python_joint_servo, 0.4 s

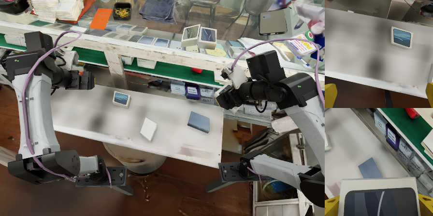R joints 24 61 78 -71 -6 -12, 222 -194 305, 49 33 -80, 60 -80 4, 65. L joints 12 77 97 -83 6 12, 277 351 320, 46 -1 -89, -3 -100 0, 94. Camera -141 41 849, 50 0 -87, -3 -100 -1
right.servo_j([0.412, 1.072, 1.368, -1.241, -0.104, -0.212])
right.gripper.move(0.065)
left.servo_j([0.208, 1.343, 1.686, -1.440, 0.103, 0.214])
left.gripper.move(0.094)

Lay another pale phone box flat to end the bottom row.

right.servo_j([0.351, 1.270, 1.783, -1.325, 0.082, -0.007])
right.gripper.move(0.049)
